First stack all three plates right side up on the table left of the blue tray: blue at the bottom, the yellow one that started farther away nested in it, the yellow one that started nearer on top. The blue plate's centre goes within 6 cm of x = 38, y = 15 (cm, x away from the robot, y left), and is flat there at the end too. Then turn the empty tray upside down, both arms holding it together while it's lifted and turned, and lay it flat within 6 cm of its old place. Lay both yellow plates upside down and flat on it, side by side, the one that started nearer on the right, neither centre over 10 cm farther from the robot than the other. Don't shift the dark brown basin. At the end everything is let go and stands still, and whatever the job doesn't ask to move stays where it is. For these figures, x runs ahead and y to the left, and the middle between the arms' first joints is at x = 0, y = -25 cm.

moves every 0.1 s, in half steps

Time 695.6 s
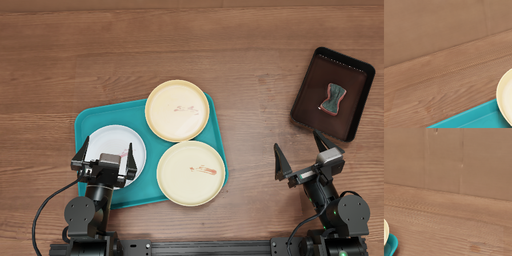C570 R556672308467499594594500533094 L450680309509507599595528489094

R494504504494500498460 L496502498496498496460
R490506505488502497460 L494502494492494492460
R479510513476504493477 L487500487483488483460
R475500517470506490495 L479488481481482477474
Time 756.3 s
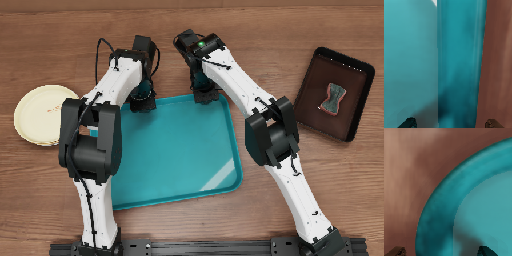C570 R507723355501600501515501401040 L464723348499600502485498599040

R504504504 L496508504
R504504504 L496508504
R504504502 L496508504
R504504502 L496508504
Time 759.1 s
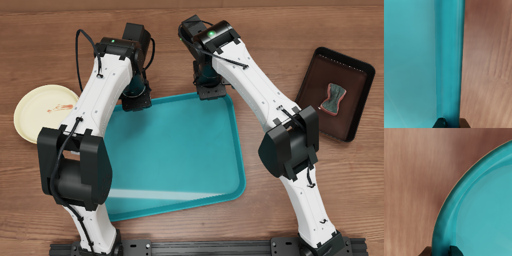C570 R509697346497600505516505401008 L464696338501600504483496598007

R517334451538498500492 L506334458539504510493
R516332461544498500493 L506334470547504511494
R515336477550498501494 L503338490553504511495
R515334487554498501494 L504336502557506511495
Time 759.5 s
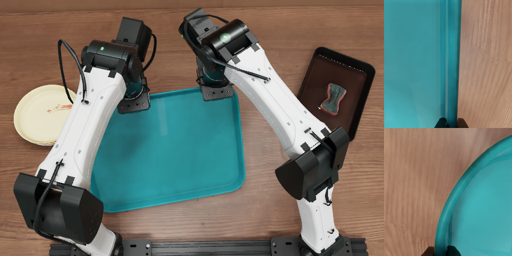C570 R510676341496598521515522404006 L466676334498598521483479596005

R515334491560498501494 L504336508561508511495
R514334495564498502495 L501336510565508512496
R512344493566498502495 L499348510567506512496
R515360485564500502496 L502362504565508512496
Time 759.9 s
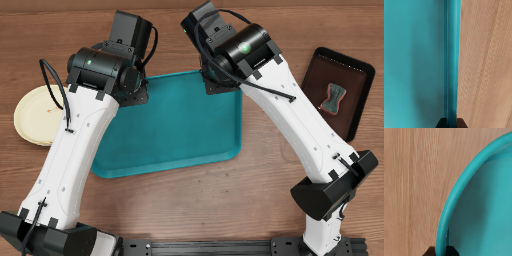C570 R511658344494587548512549413005 L466657337494588547486453587005

R515382479560502501496 L502382498561508511496
R515400475556502501496 L502400492559508511496
R514420473554504503496 L501420488558506509496
R514432471552504503496 L501430488558506509496
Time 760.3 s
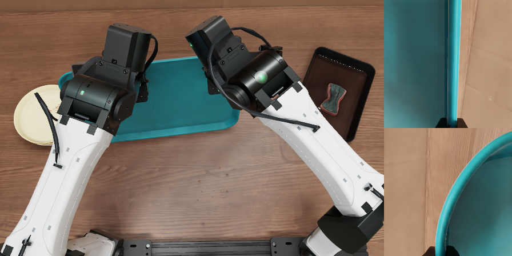C570 R512647345493570572507572431005 L467647340493571570491429570005

R514444469552504503496 L501442484556506509496
R514450469552504505496 L501448484556504509496
R514464469554504503496 L503462482556504509496
R514476469554504503496 L503474482556504507496
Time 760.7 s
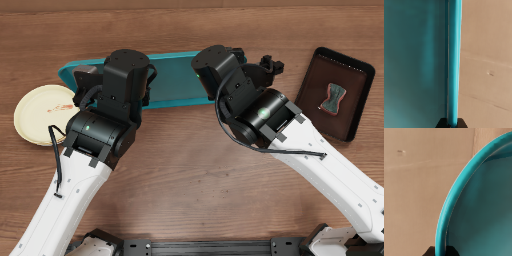C570 R513646346494547588503588453005 L468645342493548587496412548005

R516492467552504501496 L503492480556504505496
R516502467550504499496 L505502480554504505496
R516516467548502499496 L505518480552504505496
R516522469546502499496 L505522480548504505496
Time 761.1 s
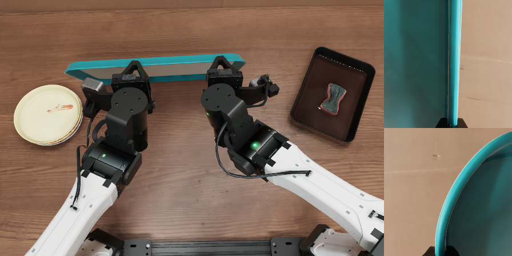C570 R514653346496520598500598480005 L469652342495521598499402521005

R514512469534502496496 L503514478536502502496
R508508472524500495496 L499510480526500501496
R505506478518498495496 L497506486522500501496
R505510480516498497496 L497510490520500503496
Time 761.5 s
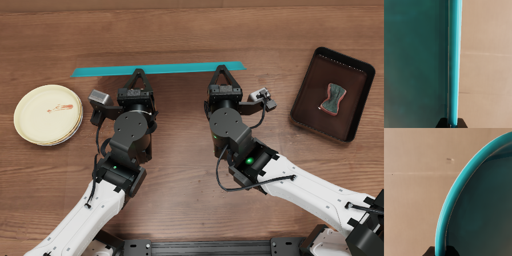C570 R515658344497506600499600494005 L470658341496508600499400508005

R503508482512498497496 L497506490518500503496
R501502484512498497496 L499500488516500503496
R501496484510498497496 L499494488514500503496
R501494484508498496496 L499492488512500503496
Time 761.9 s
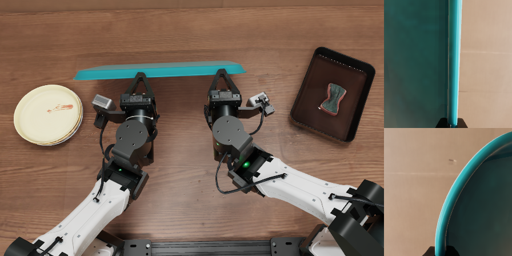C570 R515661344497501600499600499005 L470661341497502600499400502005

R501496484506498496496 L499494490510500503496
R501500484506498496496 L499498490508500502496
R501502484504498496496 L499500490508500502496
R501498484 L499498490506500502496
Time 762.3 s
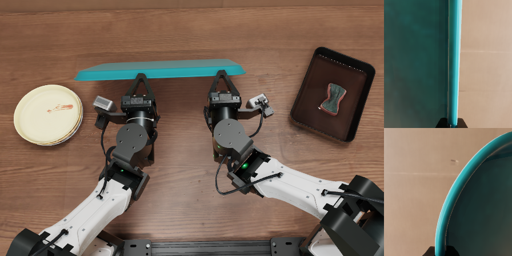C570 R515662344497499600499600501005 L470662342497500600500400500005

R501496484 L499496488
R501494484 L499494488
R501494484 L499494490
R501494484 L499494490
R501494484 L499494488
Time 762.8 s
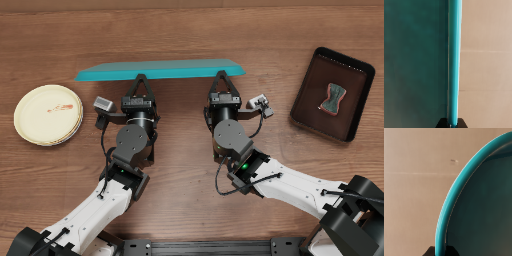C570 R515663344497499600499600501005 L470663341497499600500400499005

R501494486 L499492490
R501494488 L496492492
R501492490 L496490496
R500490494 L496490498
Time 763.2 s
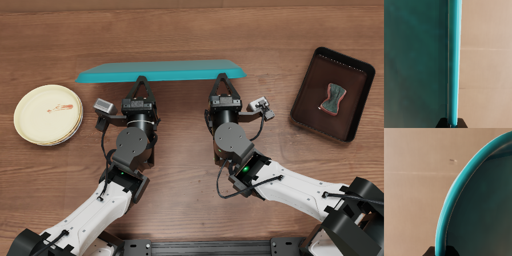C570 R515663342497499600499600501005 L470663340498499600500400499005

R498490496 L496490500
R498490498 L496490500
R498492498 L494490500
R496492500 L494490500
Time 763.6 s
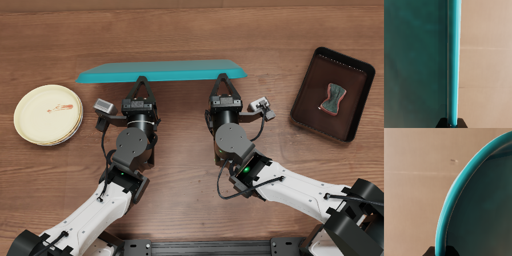C570 R516662342497498600500600502005 L470663340498499600500400499005

R498494500 L496492502
R498496500 L496494502
L496494502
R499506490500500500508 L496502492502498502508
R499514480 L497510480
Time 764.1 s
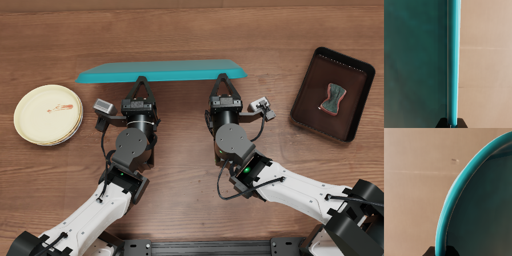C570 R515662341496498600501600502005 L470662339498498600500400498005

R500532458 L498530458498498502500
R503546444498502504500 L501546440
R504542458496502504500 L498540456496498496500
R508550458492504504500 L500550456492498496500
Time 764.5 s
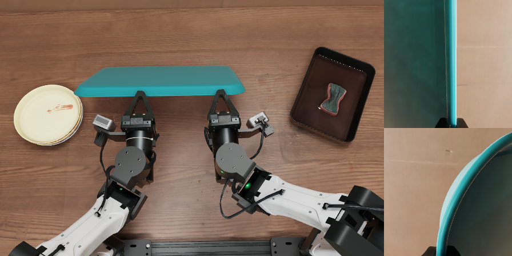C570 R514667333494498600504600502006 L469666332497498600502400498005

R511560455490506505500 L503560450488498495500
R512554463492506508500 L504554458490498493500
R514560465489508509508 L504560458488500493500
R514570461485508509500 L507570454484500491500
